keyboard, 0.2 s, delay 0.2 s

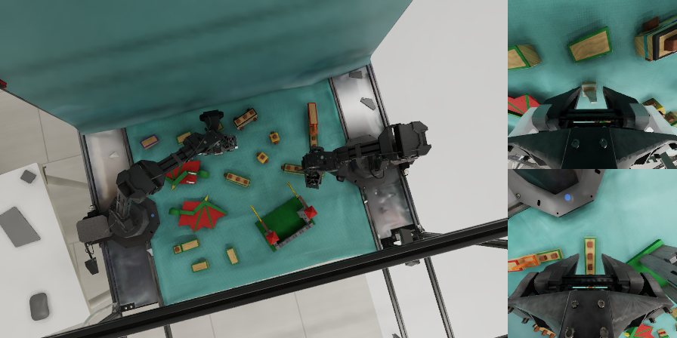R 251 1426 168, 26 97 -5, -15 -1 -99, 49. L -126 1474 263, 1 100 1, 99 -1 16, 49. Camera 1495, 1 99 12, 100 -1 0

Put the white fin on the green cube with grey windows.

L> a1
